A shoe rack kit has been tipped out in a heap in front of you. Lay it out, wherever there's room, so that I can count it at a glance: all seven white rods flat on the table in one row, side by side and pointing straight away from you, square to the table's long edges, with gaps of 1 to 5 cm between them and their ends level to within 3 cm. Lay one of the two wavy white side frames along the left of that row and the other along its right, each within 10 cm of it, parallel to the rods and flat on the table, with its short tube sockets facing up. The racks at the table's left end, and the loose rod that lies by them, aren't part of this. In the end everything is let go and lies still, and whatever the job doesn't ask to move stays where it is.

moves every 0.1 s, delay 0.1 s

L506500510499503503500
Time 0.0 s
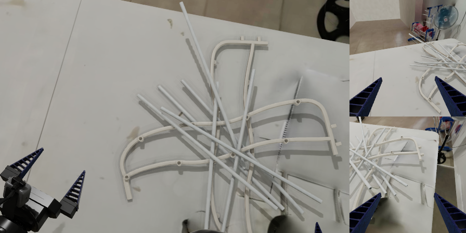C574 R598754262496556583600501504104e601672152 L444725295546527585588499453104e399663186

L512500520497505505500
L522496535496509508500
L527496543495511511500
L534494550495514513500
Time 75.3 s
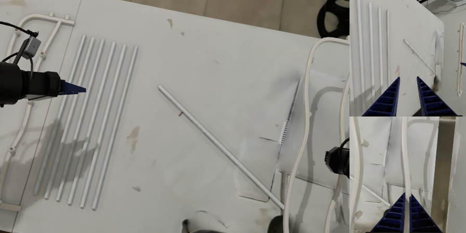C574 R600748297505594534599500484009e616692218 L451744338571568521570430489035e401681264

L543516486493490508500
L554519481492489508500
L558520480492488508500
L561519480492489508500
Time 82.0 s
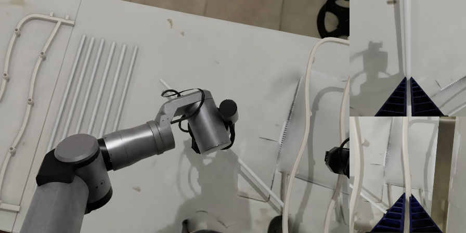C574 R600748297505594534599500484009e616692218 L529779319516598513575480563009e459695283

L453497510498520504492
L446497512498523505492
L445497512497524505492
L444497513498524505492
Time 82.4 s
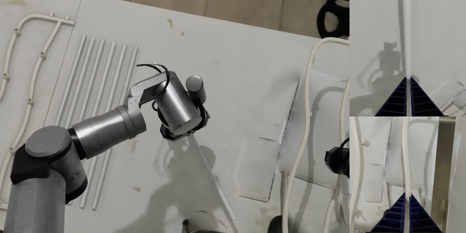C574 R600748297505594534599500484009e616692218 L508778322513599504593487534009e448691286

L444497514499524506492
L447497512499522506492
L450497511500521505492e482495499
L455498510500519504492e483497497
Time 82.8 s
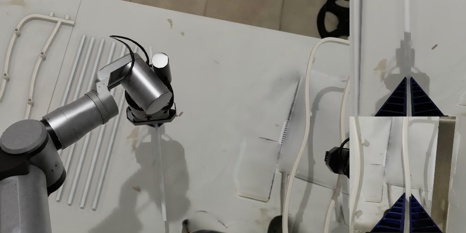C574 R600748297505594534599500484009e616692218 L487777328505600500600495500009e440687287

L459500508500516504492
L468509507500512503492
L475519504500510502492
L486524500500506501492
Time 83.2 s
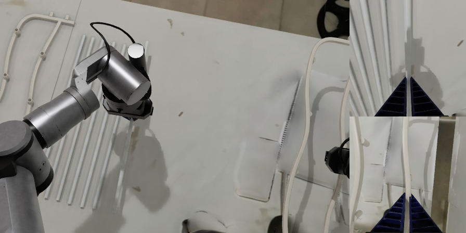C574 R600748297505594534599500484009e616692218 L473780332501600500598499481009e436687287

L494524499
L499521499
L499517499
L499512499
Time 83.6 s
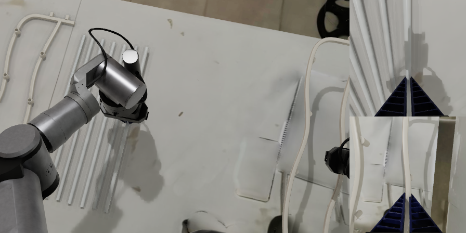C574 R600748297505594534599500484009e616692218 L472788332501600500598499479009e438689286

L499509499
L500505499500500501517
L501502498500500501517
L501501499500501500514
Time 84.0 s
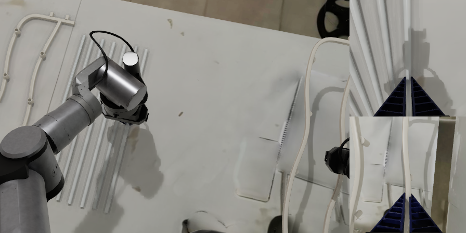C574 R600748297505594534599500484009e616692218 L471790331500600500598500479022e440691285

hold
hold
hold
hold
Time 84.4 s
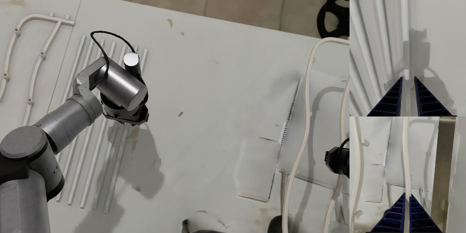C574 R600748297505594534599500484009e616693218 L471790332501600500598500478025e438690285

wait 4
R487498504501500506492 L500488499
R474497509503500513492 L500476499
R461494516505500520492 L501458503500499497500
R454494517506501524492e492510499 L505446504500499494500
R451495517506501526492e490513497 L510448507501499486500
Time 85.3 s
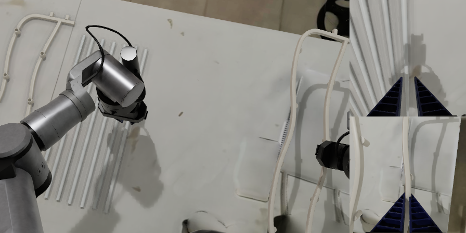C574 R585745303481590540595527486009e613696218 L472775331504600499598496480025e431686285

R452496516505500527492 L516456506502498480500
R453495517505500528492 L514463506501496476500
R454494517506501528492 L516464506501497474500
R454495517506501527492 L514466507501496474500
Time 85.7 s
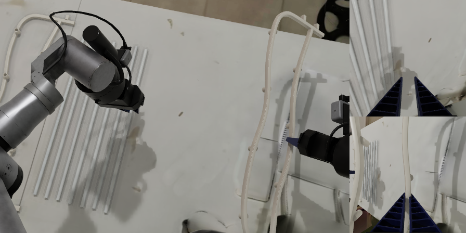C574 R564742311448571547577563491009e606703218 L479759333537593500591463483025e420682282

R455496516505501527492 L514466507501496473500e484510483
R454495517505501527492 L513467507500495473505e489514483
R454495517505501528492 L513468506500495473505
R453495517505500528492 L514468506500496474505
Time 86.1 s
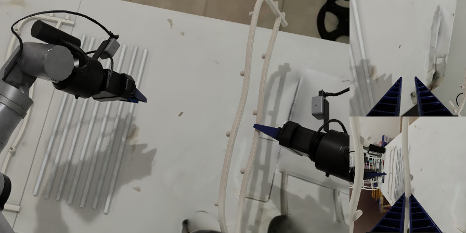C574 R544739318425541552547588498009e594711221 L486745335570571503571431486029e415686276

R453495518504500527492 L513468506500495474500
R454494518504501526492 L514468506500495473500
R456494517504501524492 L513468506500496473500
R467497513502500518492e479499519 L514467506500496474500
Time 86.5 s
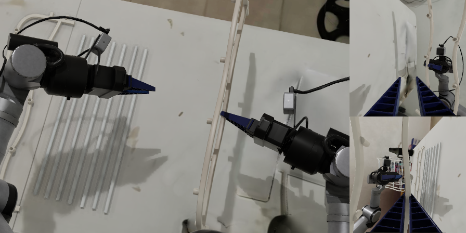C574 R525737325416507554512599506009e580715227 L493731337592539507539409489031e416693272

R476497509501500513492e489496517 L514466507500496474500
R489501504501500506492 L516468506500497475505
R494501500 L517470507500497477505
L527477507500498485500
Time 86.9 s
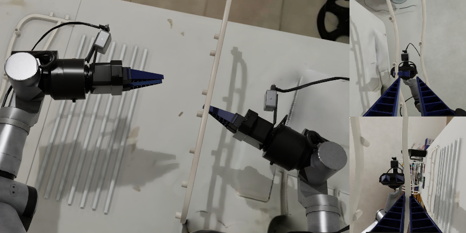C574 R520736327416497554501600507009e576715232 L500718339599504512505401490035e424699271

Re508498500 L535485507500498491500
Re510498499 L531490505500500496500
R499502499 L524496502
L511498502
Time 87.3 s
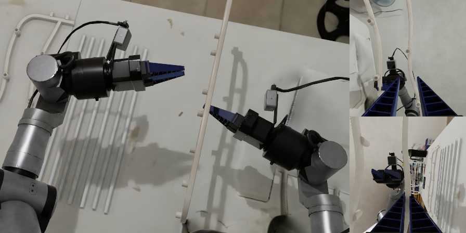C574 R519736327416497554501600508009e578714232 L511714341599496513498400491035e430702272

L505499500
hold
hold
hold
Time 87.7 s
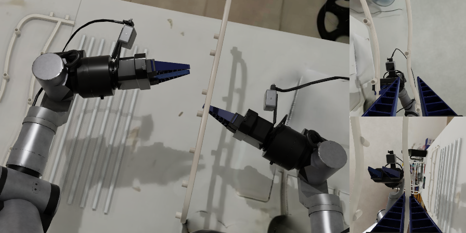C574 R519736327416496554501600508009e578714232 L512714341599496513497400491035e432702273

hold
L511499502
L522499504
L528498503
L526498504
L522499503
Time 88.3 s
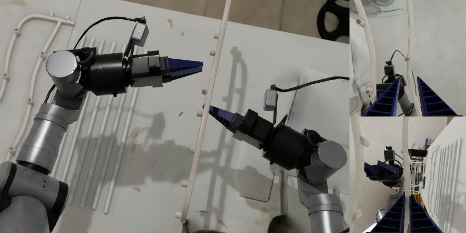C574 R519736327416496554501600508009e578714232 L522713343599497513498400491035e436702275

L518499502
L512500501
L508499501
L504500500500499500465
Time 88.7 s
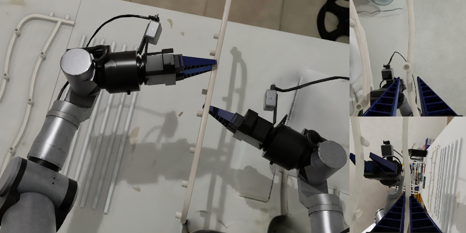C574 R519736327416496554501600508009e578714232 L527713344599497513498400491035e439702276

L502500500500500500465
L500501499500500500478
L500501499500500501490
L500501499500500500490
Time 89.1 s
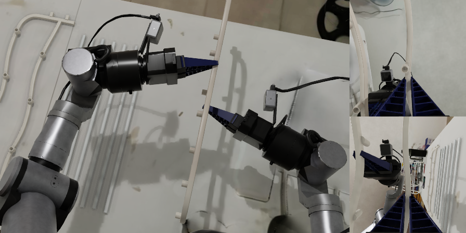C574 R519736327416497554501600508009e578714232 L528713344599497514498400491011e439702276

L500501499500500500490
hold
hold
hold
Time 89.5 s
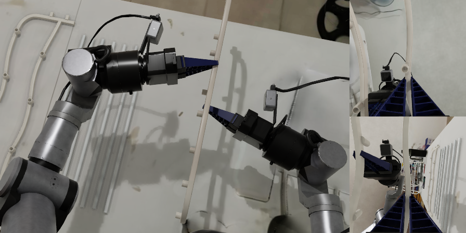C574 R519736327416497554501600508009e578714232 L528713344599496514498400491011e439702276

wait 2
R500499500500500500528
R500499500500500500528
R500501500500500500521
R501503500 L500498500
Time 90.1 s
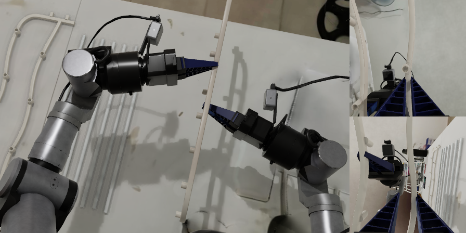C574 R519735327416496554500600508035e578714232 L528714344599497514498400491010e439702276

R501503499
R501503499
R501503499
R511503493
R521504487
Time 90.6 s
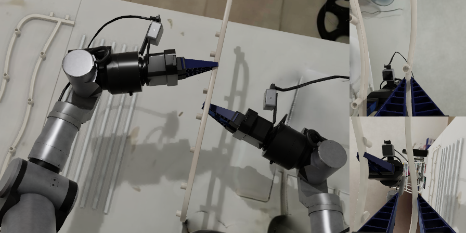C574 R520735327416496553500600508036e580714230 L528713343599497513498400491010e439702276

R537506479499501498500
R545506474498501497500
R556507475497501493500 L499512498502500507491
R560508478496500489500 L497523496503500514491
